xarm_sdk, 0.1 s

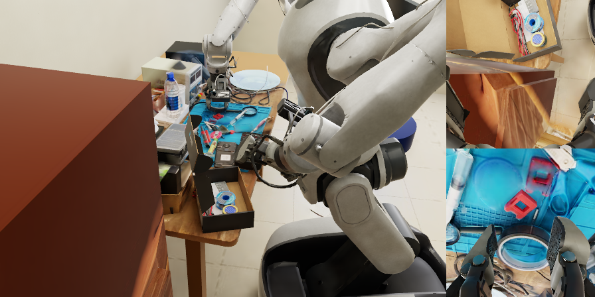R 283 -373 52, 0 0 -100, 100 -6 0, 55. L 213 323 261, 28 -71 -64, -86 11 -50, 120. Camera 349 1063 786, -5 -84 -54, -100 6 0
right.set_servo_cartesian([282.8, -373.3, 52.1, 179.9, 0.1, 86.3])
right.set_gripper_position(388)
left.set_servo_cartesian([213.1, 322.6, 260.5, -142.4, -35.7, -121.5])
left.set_gripper_position(848)

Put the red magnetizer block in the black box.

right.set_servo_cartesian([280.6, -373.8, 31.9, 180.1, 0.0, 86.2])
right.set_gripper_position(378)
left.set_servo_cartesian([213.3, 322.7, 260.5, -142.4, -35.7, -121.4])
left.set_gripper_position(850)
